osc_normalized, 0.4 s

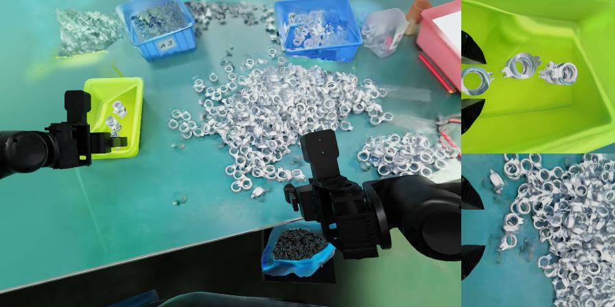R 343 -106 118, 48 12 -87, 25 -97 0, 41. L 515 410 18, 50 0 -87, 0 -100 0, 41. Camera 150 0 698, 43 9 -90, 4 -100 -8

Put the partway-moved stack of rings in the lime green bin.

[0.000, 0.000, 0.000, 0.000, 0.000, 0.000, 0.12, -0.005, 0.000, 0.277, 0.000, 0.000, 0.000, 0.11]
